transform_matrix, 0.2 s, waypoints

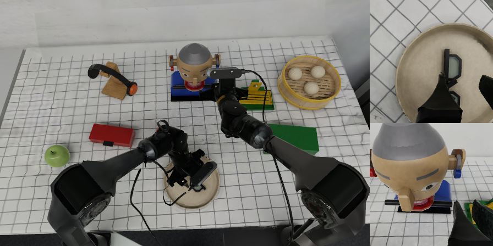R 457 -107 203, 84 1 -54, 1 -100 0, 19. L 190 -4 60, -26 -23 -94, -68 73 1, 49. Camera 4 3 857, 44 1 -90, -3 -100 -3
right matrix: 0.543 0.010 0.839 0.457 0.004 -1.000 0.009 -0.107 0.839 -0.001 -0.543 0.203; gripper: 0.019
left matrix: -0.688 -0.679 -0.256 0.190 -0.639 0.734 -0.229 -0.004 0.343 0.006 -0.939 0.060; gripper: 0.049

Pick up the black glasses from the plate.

right matrix: 0.544 0.010 0.839 0.457 0.005 -1.000 0.008 -0.107 0.839 0.000 -0.544 0.203
left matrix: -0.694 -0.673 -0.255 0.189 -0.633 0.739 -0.228 -0.004 0.343 0.003 -0.939 0.058; gripper: 0.050
